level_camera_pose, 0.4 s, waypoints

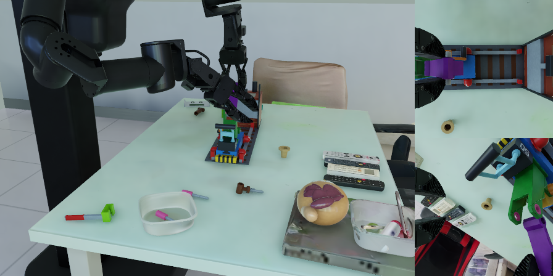R 128 365 1104, 73 64 26, 47 -74 48, 30. L 88 342 1281, 5 99 16, 97 -1 -24, 29. Camera 556, 0 37 93, 100 0 0
R532591526573564526547426548030 L522586570505599516597499476029

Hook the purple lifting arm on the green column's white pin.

R532591526573564526547426548031 L522587569506599516597498475000
